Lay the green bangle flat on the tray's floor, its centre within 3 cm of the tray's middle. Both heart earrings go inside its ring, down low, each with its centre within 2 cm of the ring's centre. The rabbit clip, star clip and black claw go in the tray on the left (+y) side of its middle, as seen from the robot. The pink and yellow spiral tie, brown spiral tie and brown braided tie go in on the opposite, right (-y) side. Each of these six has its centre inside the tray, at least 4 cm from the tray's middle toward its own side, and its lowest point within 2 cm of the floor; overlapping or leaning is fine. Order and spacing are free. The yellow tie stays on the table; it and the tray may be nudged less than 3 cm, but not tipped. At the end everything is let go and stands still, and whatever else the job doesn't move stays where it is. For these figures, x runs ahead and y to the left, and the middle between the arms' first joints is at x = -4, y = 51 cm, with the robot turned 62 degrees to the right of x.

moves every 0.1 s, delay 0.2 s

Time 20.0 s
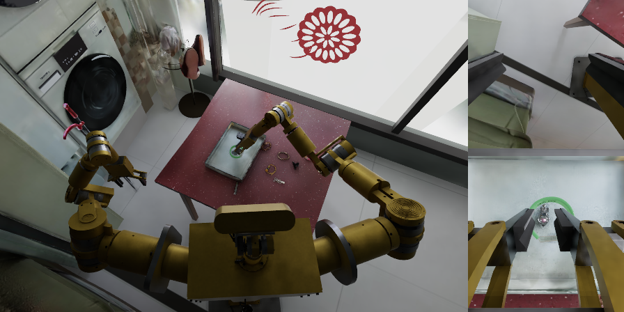C560 R500790430464591518545500589025e585725373 L383780378500600498600500505092e348733351

R504488503
R505489503500502500507
R507489503500504501507
R504494502500502500505
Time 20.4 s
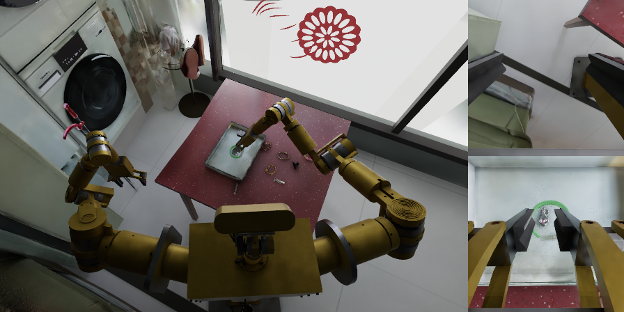C560 R500785430464591519546500589026e585723374 L383780378500600498600500505092e348733351

R502499502
hold
hold
hold
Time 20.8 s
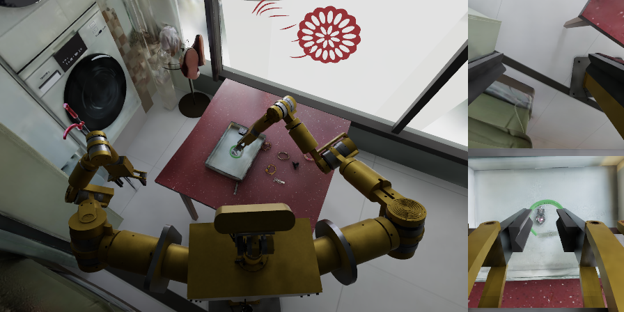C560 R502783431465591519549500587031e586723375 L383780378500600498600500505092e348733351

hold
R509501505500501500500e507500503
R535505518499502497500e522496510
R570509534499505494500e541489518
R599506546498508493500e558483521
R620501549497510493500e568476520
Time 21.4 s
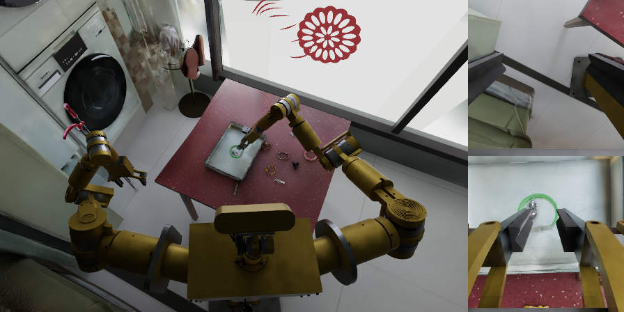C560 R510784435466592519550500587031e592721378 L383780378500600498600500505092e348733351

R625494545497513495500e571473514
R618490537497513496500e567473507
R597488525498511498500e553477502
R562490515499508500500e535486499
